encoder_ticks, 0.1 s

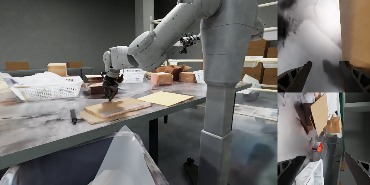R joints -81 -9 77 -108 -11 -26 19, 498 -223 333, 67 66 -34, 24 24 94, 71. L joints 79 -43 -74 -89 41 11 -64, 470 370 31, 41 1 -91, -91 -3 -41, 49. Camera -381 778 266, 78 -59 -21, -61 -80 -2
1131,1948,2924,823,1919,1757,2259,71,2947,1559,1203,1040,2514,2178,1315,49

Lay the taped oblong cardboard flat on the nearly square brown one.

1131,1948,2924,823,1919,1757,2259,72,2996,1578,1181,999,2503,2191,1324,50
